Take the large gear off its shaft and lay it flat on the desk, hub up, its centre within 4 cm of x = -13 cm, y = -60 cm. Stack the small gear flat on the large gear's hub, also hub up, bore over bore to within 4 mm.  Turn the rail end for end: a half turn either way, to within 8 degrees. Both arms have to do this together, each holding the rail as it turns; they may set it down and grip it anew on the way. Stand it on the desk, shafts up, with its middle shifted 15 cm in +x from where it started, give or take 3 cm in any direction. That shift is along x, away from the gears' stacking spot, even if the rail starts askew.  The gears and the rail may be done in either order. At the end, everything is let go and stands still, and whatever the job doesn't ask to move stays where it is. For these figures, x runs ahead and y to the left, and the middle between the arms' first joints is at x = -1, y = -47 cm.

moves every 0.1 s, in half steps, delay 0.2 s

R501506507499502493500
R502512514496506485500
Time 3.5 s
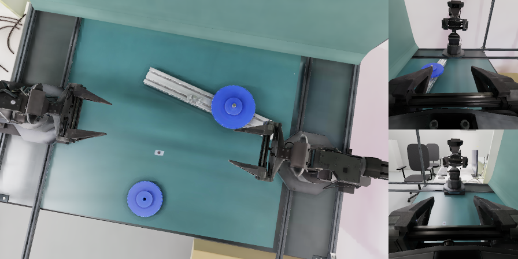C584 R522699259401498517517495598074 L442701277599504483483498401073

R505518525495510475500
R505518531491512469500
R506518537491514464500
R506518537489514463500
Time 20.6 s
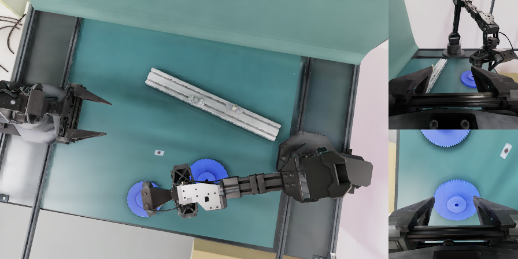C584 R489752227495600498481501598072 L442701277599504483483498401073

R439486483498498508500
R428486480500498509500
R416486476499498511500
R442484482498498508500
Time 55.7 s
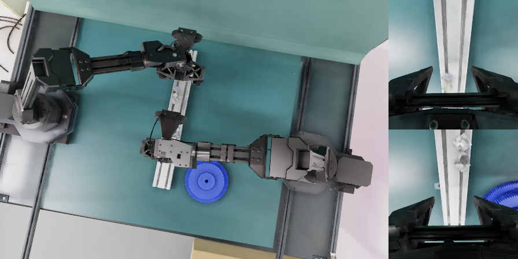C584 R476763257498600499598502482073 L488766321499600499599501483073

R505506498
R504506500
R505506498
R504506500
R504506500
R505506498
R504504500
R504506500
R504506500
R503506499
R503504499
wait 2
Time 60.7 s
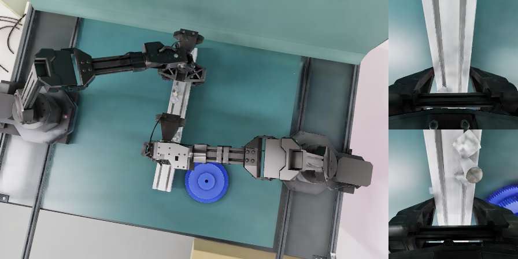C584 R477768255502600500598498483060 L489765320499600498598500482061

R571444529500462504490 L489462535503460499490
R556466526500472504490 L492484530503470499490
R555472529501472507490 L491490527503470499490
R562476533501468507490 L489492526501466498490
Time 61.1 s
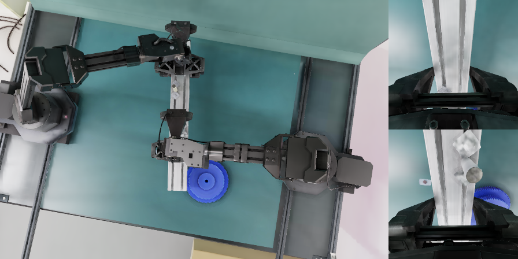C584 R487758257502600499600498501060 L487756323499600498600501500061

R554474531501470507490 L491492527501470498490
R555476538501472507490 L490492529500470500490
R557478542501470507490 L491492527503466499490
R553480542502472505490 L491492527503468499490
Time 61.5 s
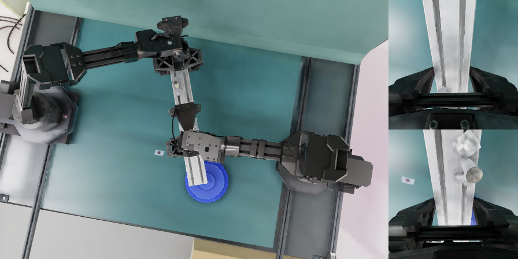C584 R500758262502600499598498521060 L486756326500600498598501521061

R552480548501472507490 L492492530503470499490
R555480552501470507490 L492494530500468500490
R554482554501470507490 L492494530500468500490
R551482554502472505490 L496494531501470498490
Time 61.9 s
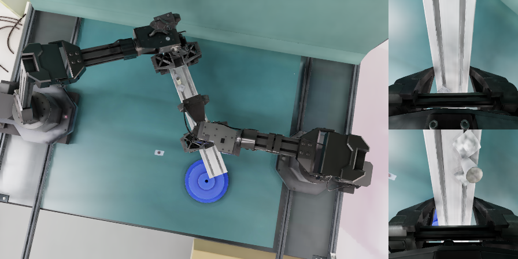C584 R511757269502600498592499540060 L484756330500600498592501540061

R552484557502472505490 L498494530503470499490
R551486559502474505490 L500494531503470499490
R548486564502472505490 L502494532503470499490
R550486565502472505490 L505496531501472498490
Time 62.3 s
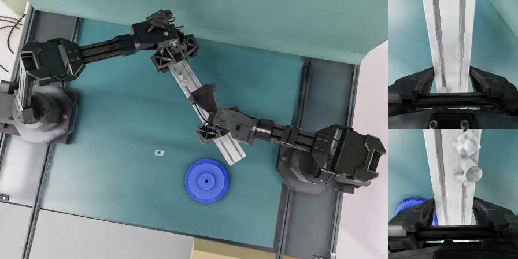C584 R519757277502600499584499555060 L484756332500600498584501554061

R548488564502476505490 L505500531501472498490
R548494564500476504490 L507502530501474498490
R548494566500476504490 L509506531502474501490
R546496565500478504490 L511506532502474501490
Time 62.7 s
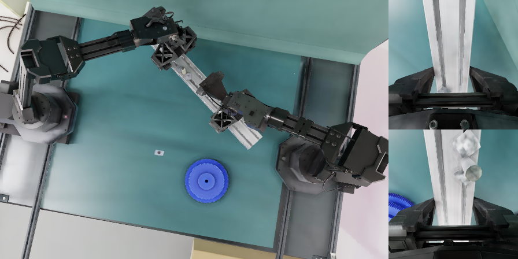C584 R528756288501600500572499569060 L483755335500600498573501569061

R545500567500478504490 L512510530503476499490
R544504569500478504490 L511514532503474499490
R540508567501478503490 L511516532502476501490
R538518568499480502490 L512524535502478501490
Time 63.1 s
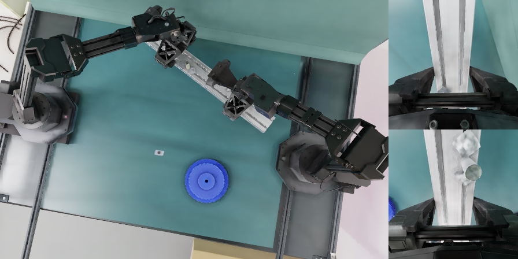C584 R538757300500600500558500581060 L485756339500600498559501581061

R535522573499480502490 L512528539503476499490
R533522572501480503490 L511530537503478499490
R530534566501482503490 L509542536502480501490
R529546563499484502490 L510554534502480501490
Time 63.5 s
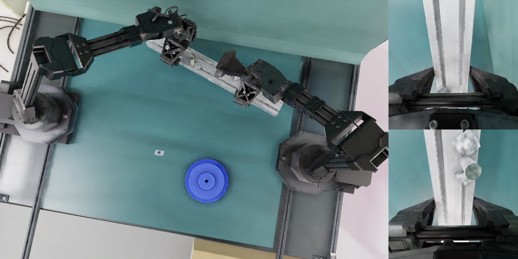C584 R545761311501600500546500589060 L487760342500600498547501588061

R523548561501486503490 L508556533502482501490
R516554544501490503490 L505562530503486499490
R510562534501494503490 L505566527503492499490
R505552522 L501558521
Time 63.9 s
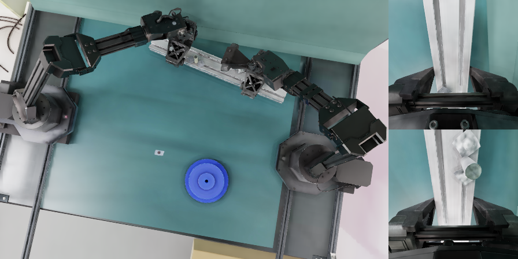C584 R549768319500600499538500592060 L488767344500600499539501592061

R501538512 L500544513
R499526506 L497536510
R501526503 L498536508
R499518502499502502514 L498534508502500501514
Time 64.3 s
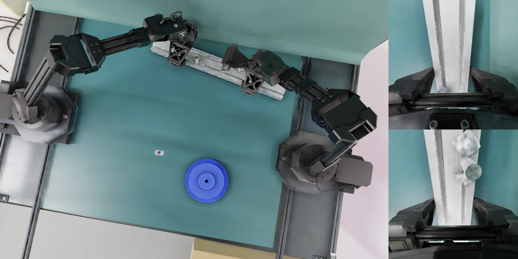C584 R550777322500600500536500593060 L489775346500600499537501593061

R500512500499502502514 L496532509499498502514
R498510499499502502511 L496530509499498502512
R500500500500500500500 L500500500500500500500
R500500500 L500500500
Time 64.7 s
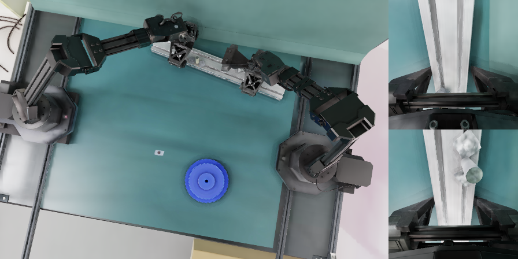C584 R550778322500600500536500593072 L490776347502600500537499593073

hold
hold
R500486500 L499488502
R501470498 L501472503
R496452503 L501456503
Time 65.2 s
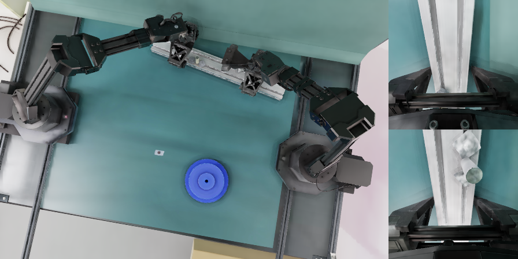C584 R550778322500600500536500593072 L489776346502600500537499593073

R495442506 L504444504
R493418510 L503424504
R493398510 L501406503
R501386498 L487394496
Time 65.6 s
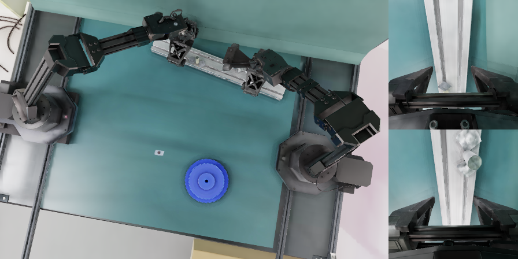C584 R551772321502600498536501593072 L489770346501600499537500593073

R508384484 L472392488
R525396459 L445406477
R537406438 L424420469
R531440446 L438452476
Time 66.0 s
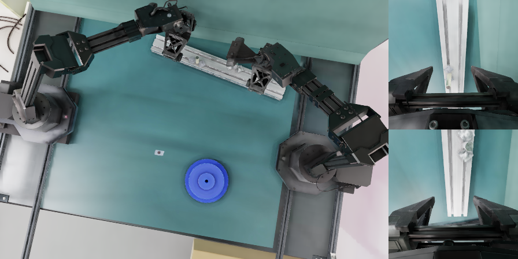C584 R553754318501600499536501593072 L486753345502600500537499593073

R520468465 L461478485
R510488480 L477496493
R505492485 L482500496
R506492487 L484498496
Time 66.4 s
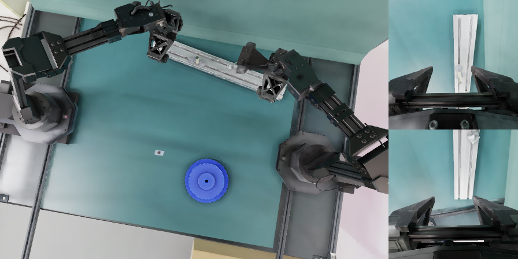C584 R558744310500600500536500593072 L477744340502600500538499593073

R507492486 L483498498
R505492489 L487498500
R501496494 L491504500
L495506502
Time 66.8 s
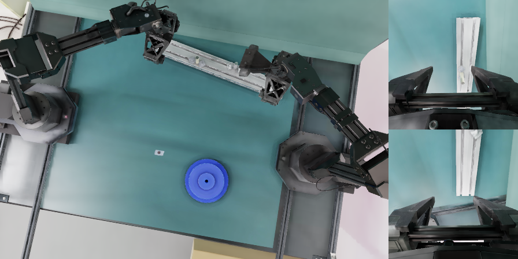C584 R559742308500600500536500593072 L475742339502600500538499593073

L496506503
L496506503
L496506503
L496508503
L498506504
L498506504
L498506504
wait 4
L499504502
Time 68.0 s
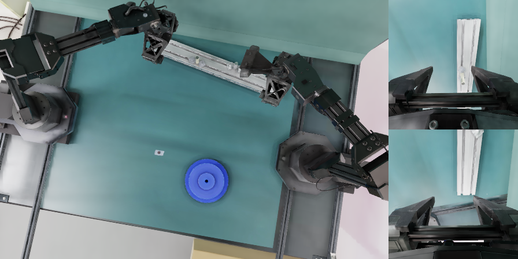C584 R559742307500600500536500593072 L474742339502600500537499593073

L499504502
hold
hold
hold
L500504500
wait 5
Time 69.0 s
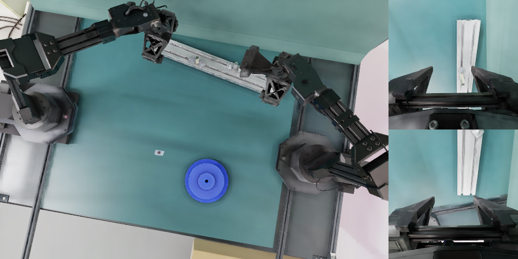C584 R559742307500600500536500593072 L474743340502600500537499593073

hold
hold
hold
hold
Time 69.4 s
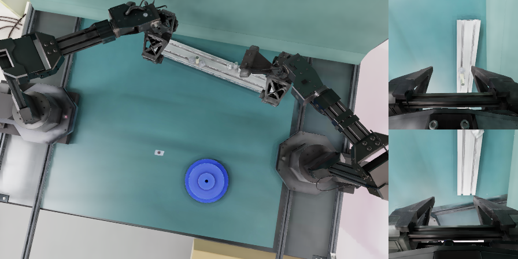C584 R559742307500600500536500593072 L474743340502600500537499593073

hold
hold
hold
hold
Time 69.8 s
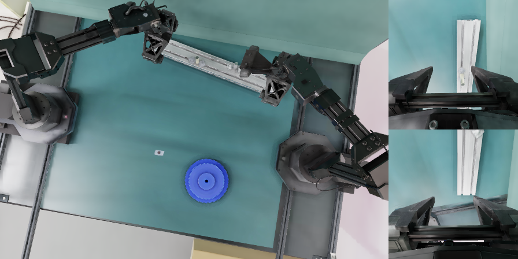C584 R559742307500600500536500593072 L474743340502600500537499593073

hold
hold
hold
hold
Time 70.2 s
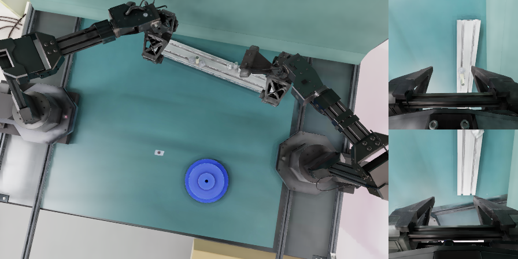C584 R559742307500600500536500593072 L474743340502600500537499593073

done
